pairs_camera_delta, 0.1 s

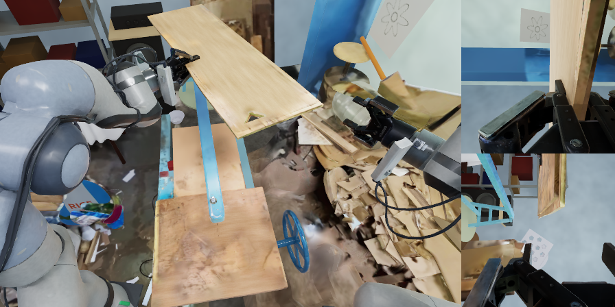R 332 -121 742, -68 -56 46, -2 -62 -78, 80. L -121 -328 932, 77 -48 41, 0 66 75, 15. Camera 940, 0 -63 -77

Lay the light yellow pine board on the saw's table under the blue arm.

R: position x=+32 y=-18 z=+12 rotation rx=-2.6 ry=-0.4 rz=-1.0 grip=-1 | L: position x=-46 y=-8 z=-30 rotation rx=+2.9 ry=+3.7 rz=+0.8 grip=-15
